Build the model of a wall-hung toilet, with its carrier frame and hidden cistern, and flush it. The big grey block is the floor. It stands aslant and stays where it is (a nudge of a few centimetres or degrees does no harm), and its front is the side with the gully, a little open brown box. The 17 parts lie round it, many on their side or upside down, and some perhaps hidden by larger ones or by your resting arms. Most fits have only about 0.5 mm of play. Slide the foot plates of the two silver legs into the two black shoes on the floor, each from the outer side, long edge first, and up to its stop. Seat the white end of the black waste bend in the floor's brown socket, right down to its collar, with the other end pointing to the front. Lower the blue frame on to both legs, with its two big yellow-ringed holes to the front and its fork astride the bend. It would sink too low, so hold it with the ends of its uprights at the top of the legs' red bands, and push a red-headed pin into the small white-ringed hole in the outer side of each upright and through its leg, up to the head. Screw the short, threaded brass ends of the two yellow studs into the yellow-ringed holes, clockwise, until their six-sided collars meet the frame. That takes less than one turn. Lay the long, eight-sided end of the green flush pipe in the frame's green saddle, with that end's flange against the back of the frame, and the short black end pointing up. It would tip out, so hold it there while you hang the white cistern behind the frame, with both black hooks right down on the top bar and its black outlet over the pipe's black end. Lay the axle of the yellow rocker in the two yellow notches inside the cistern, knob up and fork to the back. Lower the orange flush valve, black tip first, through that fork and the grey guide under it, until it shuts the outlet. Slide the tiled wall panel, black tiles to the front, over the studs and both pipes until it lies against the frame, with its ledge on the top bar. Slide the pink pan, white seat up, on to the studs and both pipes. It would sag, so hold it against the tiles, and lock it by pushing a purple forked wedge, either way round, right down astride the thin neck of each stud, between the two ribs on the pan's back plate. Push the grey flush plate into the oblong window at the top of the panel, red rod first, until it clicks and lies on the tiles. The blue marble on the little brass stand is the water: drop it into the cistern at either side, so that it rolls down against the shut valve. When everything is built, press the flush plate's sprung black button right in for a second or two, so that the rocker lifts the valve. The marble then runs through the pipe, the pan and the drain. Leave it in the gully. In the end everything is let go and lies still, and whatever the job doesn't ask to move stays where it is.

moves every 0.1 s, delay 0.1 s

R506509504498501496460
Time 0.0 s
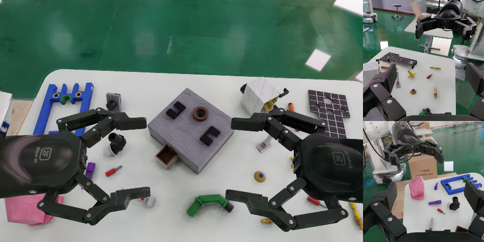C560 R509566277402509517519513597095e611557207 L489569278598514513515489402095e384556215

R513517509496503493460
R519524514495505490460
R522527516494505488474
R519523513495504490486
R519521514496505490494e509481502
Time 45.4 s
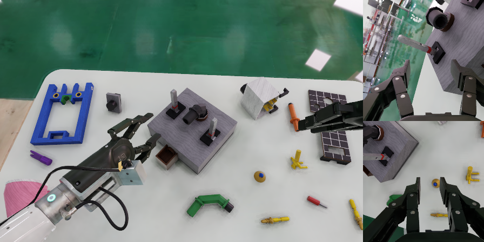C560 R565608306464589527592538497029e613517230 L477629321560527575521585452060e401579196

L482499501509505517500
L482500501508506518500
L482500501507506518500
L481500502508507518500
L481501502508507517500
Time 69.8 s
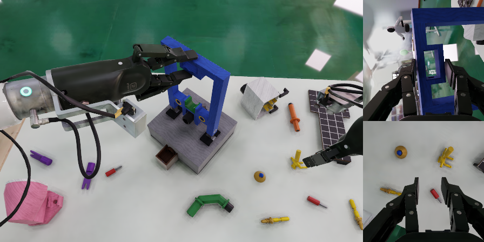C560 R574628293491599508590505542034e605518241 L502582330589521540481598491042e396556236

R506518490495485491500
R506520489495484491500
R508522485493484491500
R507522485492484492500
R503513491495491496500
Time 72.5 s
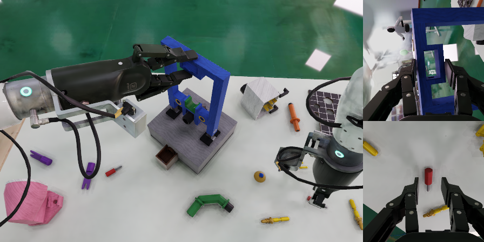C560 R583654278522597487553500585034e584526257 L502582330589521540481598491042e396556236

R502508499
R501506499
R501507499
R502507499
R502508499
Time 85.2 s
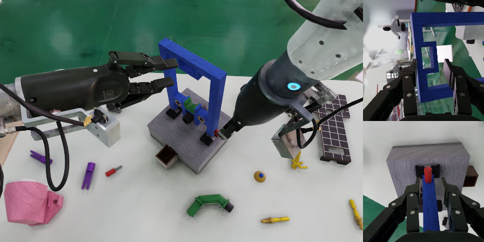C560 R523620310484597518427500432029e579513259 L492583324588525540480596482038e390551231

R509497500497519504500 L479522493483494506500
R508497500497518505500 L479521494484494506500
R508497500497518505500 L479520494484493506500
R509497500497519505500 L480520494484493506500
R508497500497518505500 L481519494485492506500
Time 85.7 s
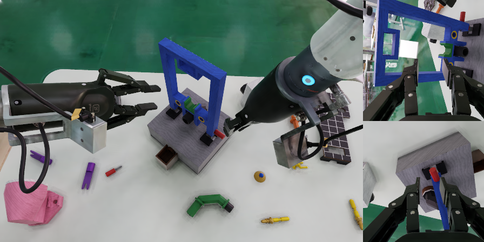C560 R527618310482597518409490461029e584512257 L482596319581546537476583449036e384542230

R509498500497518504500 L481520494485492506500
R508497501497519504500 L481520494485492506500
R508497501497518505500 L481520494485491506500
R509497500497518505500e510505495 L482519493486490506500
R509498500496519505500e509506495 L482520493486490506500
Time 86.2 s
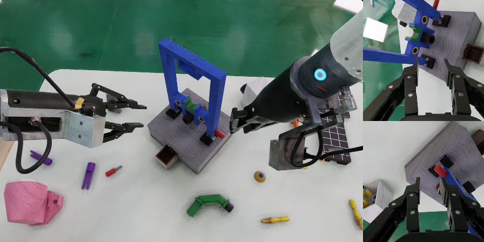C560 R530617310480596519402481494029e588512254 L473608314569564533480561423036e383534232

R510500499496518504500 L482520493487490507500
R510499499496518504500 L484520493487489507500
R509498499496518505500 L485519493488489507500
R509497500496518505500 L484520493488489507500
R508497500497518505500 L484521492488489507500
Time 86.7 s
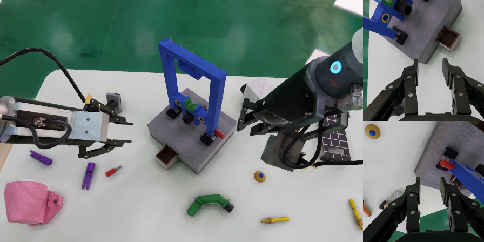C560 R534616310479596519408474528029e592513252 L463619310554579527493537407036e384529236

R507497500497518505500 L485521492488488507500
R509497500496518505500 L485521493489487508500
R509497500496519505500 L485521493489487508500
R509497500496519505500 L486521492490488508500
R509498500496518505500 L485522492490487508500
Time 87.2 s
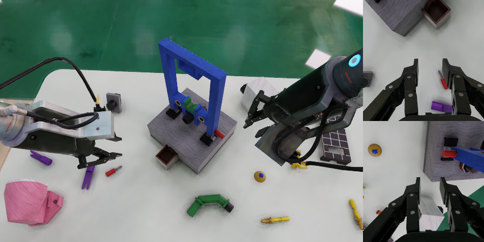C560 R537615309477595520426469559029e596513249 L454631305537591520514516402036e389527243

R508498501497516505500 L486520492491488508500
R507498501497514504500 L489516494493490507500
R506498500497511503500 L493513495495492505500e511506510
R504499500499506502500 L496507497497496503500e506506505
R504499500499505501500 L497508496497496503500
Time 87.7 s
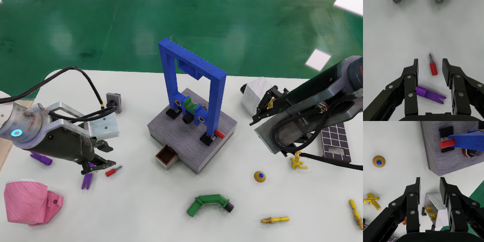C560 R540614309475595521444469577029e598513247 L448639302523596514531506405036e395527249

R504499500499506501500 L496508496498495503500
R503499501499506502500 L496508496498496503500
R503500501499505502500 L496508496497497502500
R503500500499505501500 L497507497497496502500
R503500500499505501500 L497507496498496502500
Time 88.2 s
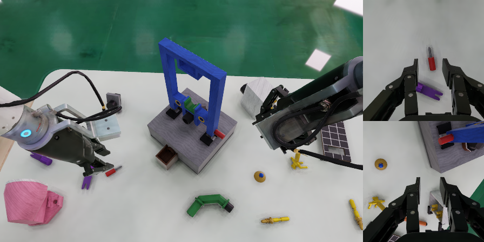C560 R541614309475594521453469582029e599513246 L445642301518598511538504408036e398528251

R503499501499504501500 L497507496498497503500
R503499501499503501500 L498505497498498502500
Re501505500 L501502498
hold
R502502500
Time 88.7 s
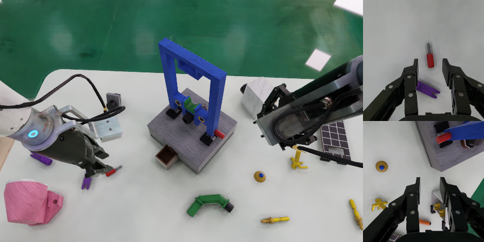C560 R541613309474594521457469585029e600513246 L444644300514598510542503409036e400529253

R502501500
hold
hold
hold
hold
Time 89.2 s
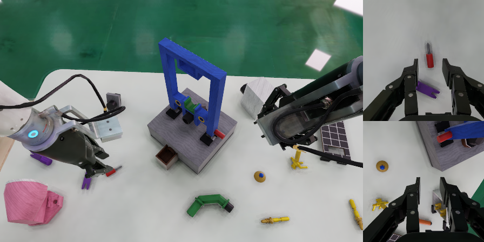C560 R542613309474594521457469585029e600514246 L444644300515598510542503409036e400529253

hold
R503500500498508502500 L492510496498493504500
R506499499496515504500 L485519492495487508500
R508498499496518505500 L490514494496493506500
R508497499496518506500 L499504499
R507497499496517506500
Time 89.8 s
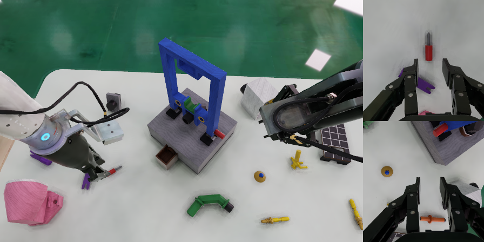C560 R544613309474594522478472594029e601514244 L441649297507600506552502415036e404530255

R507497499495518506500
R507497500495518505500
R507497500495518505500
R507497499495518505500
R508498498495518506500
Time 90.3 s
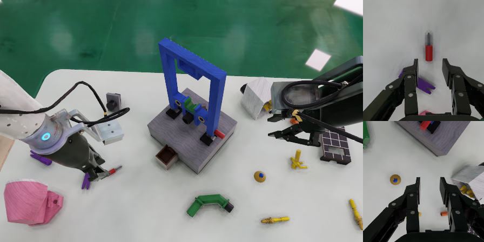C560 R548612309472593522512480597029e604514241 L441649297507600506552502414036e404530255

R508498499495517506500
R508498499495518506500
R507498499495518505500
R507498499495517505500
R506497499495517506500
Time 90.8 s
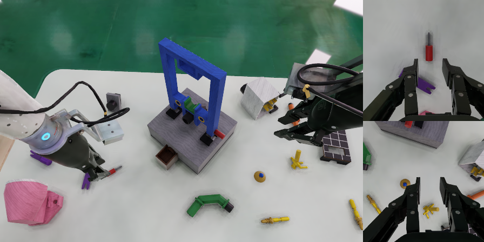C560 R552611308470592523545492589029e607514238 L441649297507600506552502414036e404530255

R507497499495518506500
R508498499495518506500
R507497499495517506500
R508498499494518505500
R508498499494518505500
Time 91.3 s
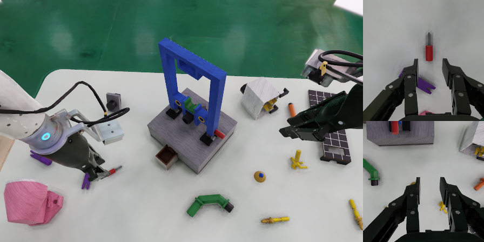C560 R556610308468591525571506570029e609514235 L441649297507600506552502414036e404530255

R507497499495517506500e504505495
R507497499495517506500e505506494
R509500497494517506500
R508500497494517506500
R507498499494518506500
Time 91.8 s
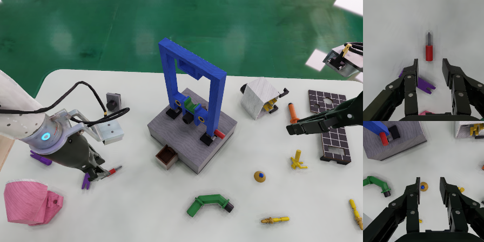C560 R560609307466590526588521543029e611515233 L441649297507600506552502414036e404530255

R507498499494517506500
R504498499496510503500
R505499499496510503500
R505498499495514505500
R504499499497510504500
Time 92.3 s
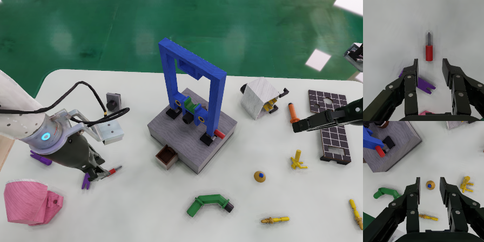C560 R562608307465590527593531517029e612515231 L441649297507600506552502414036e404530255

R505498499497510504500
R505498499495515505500
R504499499496510503500
hold
hold
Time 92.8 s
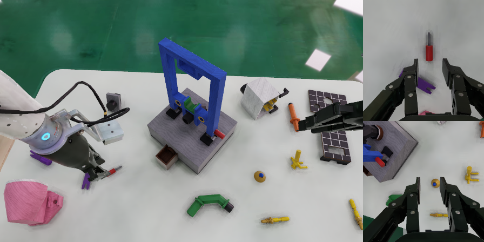C560 R565608306465589528593537498029e613515229 L441649297507600506552502414036e404530255

hold
hold
L501509501
L501516501500499501500
L502514498
L502513497
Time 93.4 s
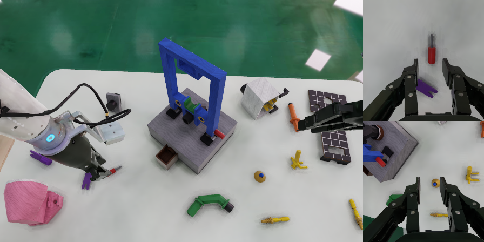C560 R565608306464589527593538498029e613515229 L440652298506600506552502415036e405532256

L501513499
L500512498
L501509498
L501508499
L501508499
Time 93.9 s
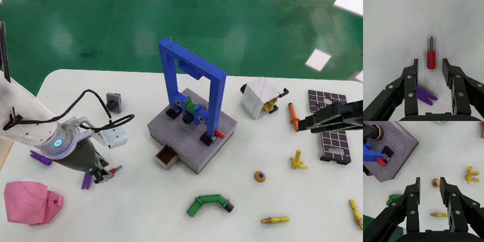C560 R565608306464589527593538498029e613515229 L441657298506600506553502415036e406535256

L501509499
L501509499
L501507499
L501503498500500500465
L500501498500500500465
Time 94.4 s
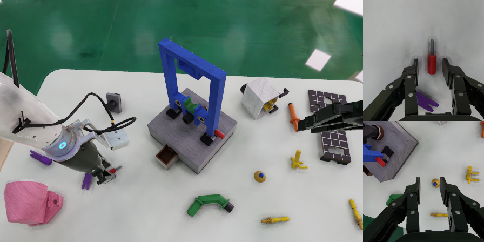C560 R565608306464589527593538498029e613515229 L441660298506600506553502415030e407537256

L500501499500500500477
L499501499500500500489
L499501499500500500489
L499501499500500500489
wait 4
L499488499
L499475499
L504465509502504499490
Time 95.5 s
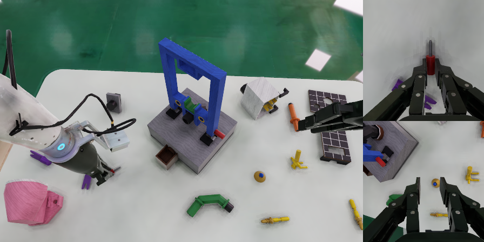C560 R565608306464589527593538498029e613515229 L441658297506600506552502415012e406535256

L509462517504508497490
L514472524507512494490
L516482528509515493490
L516489527509515494490
L517490526509515494490
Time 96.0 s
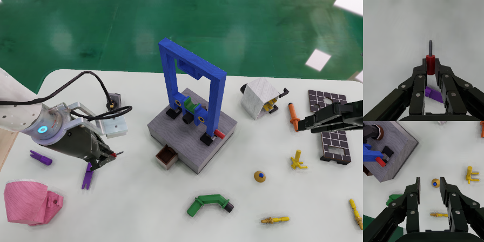C560 R565608306464589527593538498029e613515229 L446645306515598514533508406012e403530254

L517490526510515494490
L516490527510515494490
L516491526510515495490
L517490526511514495490
L518490526512514496490
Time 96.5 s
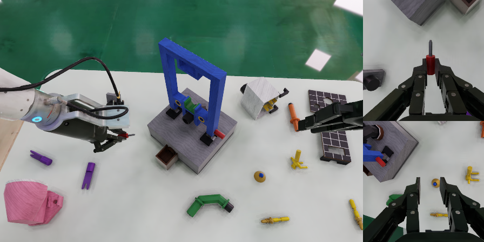C560 R565608306464589527593538498029e613515229 L454641320529593525506524403012e400532252

L516491526512513496490
L517491525512514496490
L517491525512513496490
L518491525513513497490
L519490525513513497490
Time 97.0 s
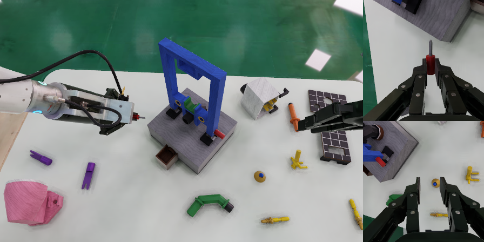C560 R565608306464589527593538498029e613515229 L462636334542584536482546413012e400537250

L520491525513513497490
L520491526514512497490
L521491524514511498490
L520492522513510498490
L515494514508507498490
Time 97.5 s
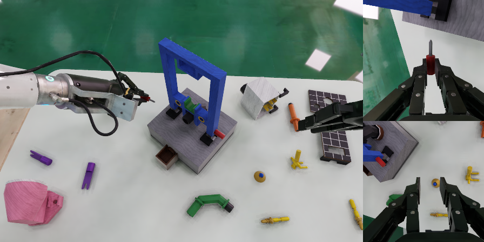C560 R565608306464589527593538498029e613515229 L469632347553572545464567434012e403544250

L514496511506505498490
L515495512508506499490
L516496511508506499490
L512497506505503499490
L510500500
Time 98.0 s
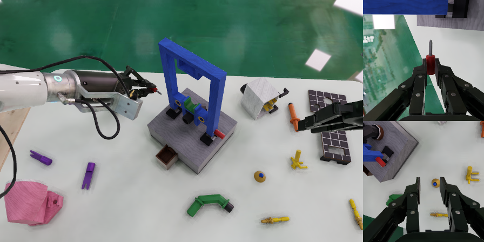C560 R565608306464589527593538498029e613515229 L475630353558566548458575448012e408548251

L508502498
L505504497500501500490
L505504497
L507503497
L509502498501500499490
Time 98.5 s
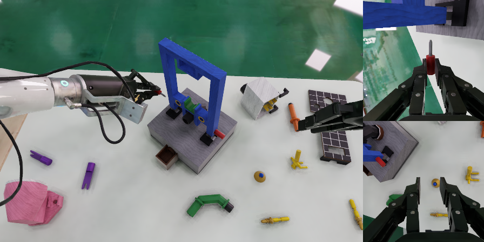C560 R565608306464589527593538498029e613515229 L477632352559565548458575449012e408550251

L506501498
L502501499
hold
hold
L501498501
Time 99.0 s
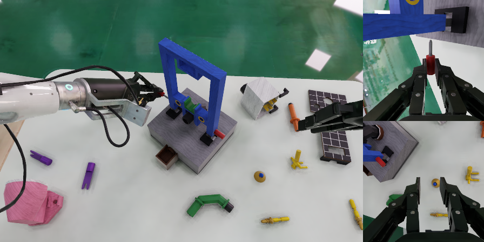C560 R565608306464589527593538498029e613515229 L479633351559564549459576450012e408551250

L501498501
L501498501
L501498501
hold
L502498498501501500490
L503498495
L502500495
L500502495
L500502496
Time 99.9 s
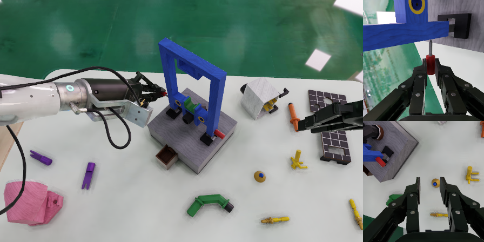C560 R565608306464589527593538498029e613515229 L481632350560563549459577451012e407551249

L500502497
L500502497
L501502497
L502502497
L502502496
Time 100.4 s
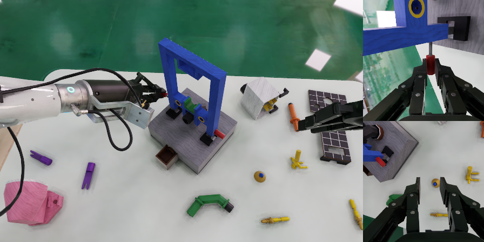C560 R565608306464589527593538498029e613515229 L481631349559564549459577451012e406551248

L502502496
L503502495
L504503495
L500500500
L500500500500500500490
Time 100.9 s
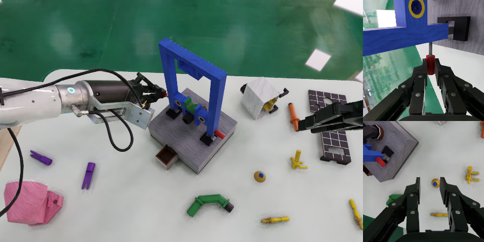C560 R565608306464589527593538498029e613515229 L481632349559564550458577451012e405551248

L502498500
hold
L500503498
L500503498
L498502500
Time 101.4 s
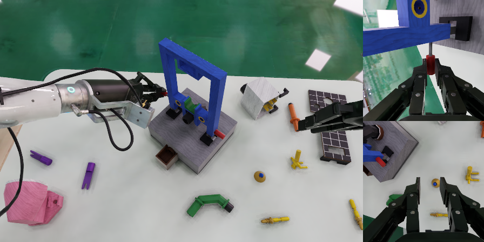C560 R565608306464589527593538498029e613515229 L481631349559563550459577451012e405551248

L497501502
L499499502
L501497502
L501497502
L501498502
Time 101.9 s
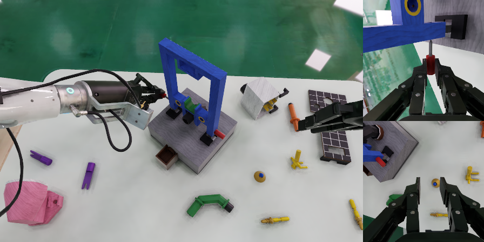C560 R565608306464589527593538498029e613515229 L481632349559564550458577451012e405551248

L501498502
L501498502
L500498502
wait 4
L500501499
L500502498
L500503498
L499504497
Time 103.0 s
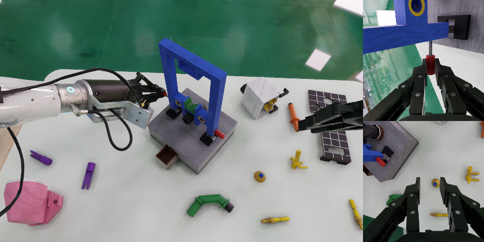C560 R565608306464589527593538498029e613515229 L481631349559563550459577451012e406551248

L500503497
L500502497
L500502497
L501503496
L502503496
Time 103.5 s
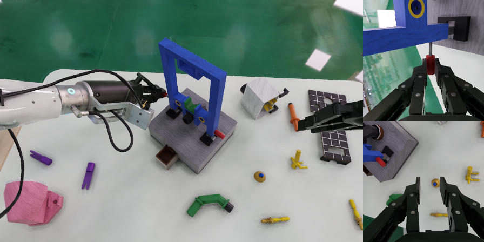C560 R565608306464589527593538498029e613515229 L481631349559563550459577451012e405552247

L502503496
L502503495
L500500500
L500500500500500500490
hold
